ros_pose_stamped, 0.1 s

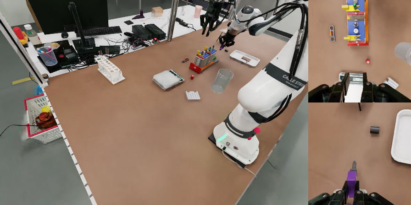R 502 -157 105, 27 -32 -91, -92 -36 -15, 15. L 480 239 311, 1 -1 -100, -100 -6 -1, 28. Camera 4 1103 672, 47 -47 -75, -64 -76 8
right_pose: {position: {x: 0.5018, y: -0.1569, z: 0.1054}, orientation: {x: 0.797, y: -0.565, z: 0.209, w: 0.053}}
right_gripper: {position: 0.0151}
left_pose: {position: {x: 0.4802, y: 0.2393, z: 0.3113}, orientation: {x: -0.727, y: 0.687, z: -0.006, w: 0.000}}
left_gripper: {position: 0.0279}

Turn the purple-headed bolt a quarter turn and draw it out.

right_pose: {position: {x: 0.5007, y: -0.1786, z: 0.0889}, orientation: {x: 0.800, y: -0.512, z: 0.289, w: 0.117}}
right_gripper: {position: 0.0005}
left_pose: {position: {x: 0.4800, y: 0.2395, z: 0.3113}, orientation: {x: -0.727, y: 0.687, z: -0.006, w: 0.001}}
left_gripper: {position: 0.0278}
